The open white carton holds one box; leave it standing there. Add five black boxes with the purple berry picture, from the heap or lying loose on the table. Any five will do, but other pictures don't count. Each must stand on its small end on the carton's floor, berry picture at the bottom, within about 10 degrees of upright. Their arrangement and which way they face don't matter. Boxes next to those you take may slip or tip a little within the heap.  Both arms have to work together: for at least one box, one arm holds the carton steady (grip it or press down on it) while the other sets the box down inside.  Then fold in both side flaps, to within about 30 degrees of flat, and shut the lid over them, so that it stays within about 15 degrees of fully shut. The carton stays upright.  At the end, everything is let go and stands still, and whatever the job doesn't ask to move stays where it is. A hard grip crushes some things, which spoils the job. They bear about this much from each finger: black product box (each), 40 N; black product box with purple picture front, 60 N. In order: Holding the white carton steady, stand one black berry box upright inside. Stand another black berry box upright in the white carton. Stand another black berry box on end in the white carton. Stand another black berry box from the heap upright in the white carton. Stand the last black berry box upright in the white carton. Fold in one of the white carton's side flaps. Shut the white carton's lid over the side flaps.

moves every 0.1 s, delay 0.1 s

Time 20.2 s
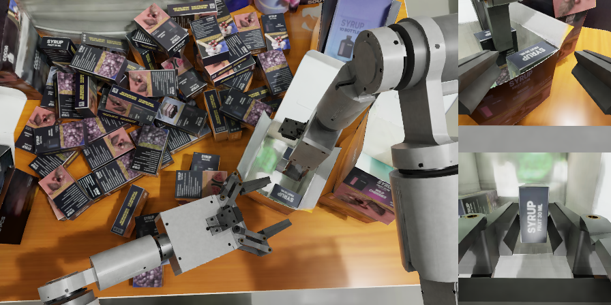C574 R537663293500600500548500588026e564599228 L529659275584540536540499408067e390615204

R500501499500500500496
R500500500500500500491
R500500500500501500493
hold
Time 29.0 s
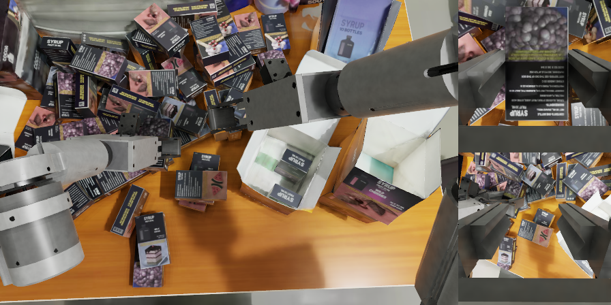C574 R506619297460589524590534527047e556596227 L473662302517591537599485491051e391589237

L502499500500499499500e500500500
L507497498499496496500e501502498
L514494496498492492500e502505496
L520492495496487487500e503507494
L525489493494484484500e504509492
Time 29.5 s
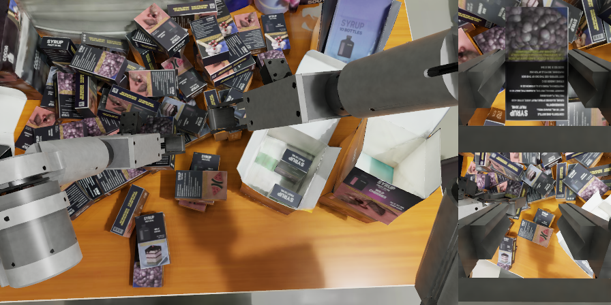C574 R506619297460589524590534527047e556596227 L477659302521591537597477501051e391590236

L527486493493481482500e505511490
L529484493491479479500e505512488
L528483494490477478500e505513487
L526482496488475477500e506513486
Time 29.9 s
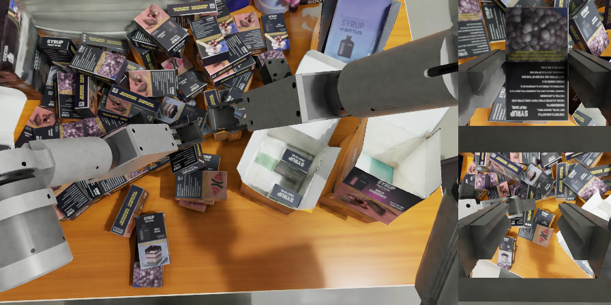C574 R506619297460589524590534527047e556596227 L488653299536587534581453535051e393594232

L524480498487475477500e507513485
L521480500485475477500e507513485
L517481501485476478500e507512485
L512482503485476479500e506512484
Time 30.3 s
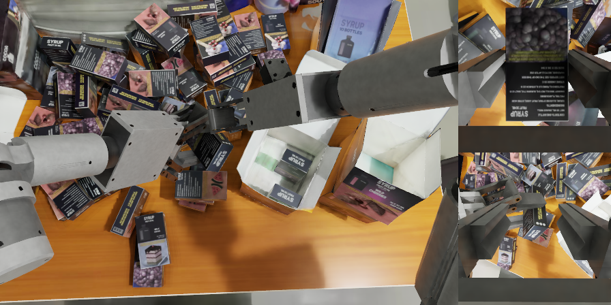C574 R506619297460589524590534527047e556596227 L498644298552579533541443571051e395600226

L508484504485478480500e506511485
L505487505486480482500e505510486
L502490505487483485500e505508488
L501492504489486488500e505506490
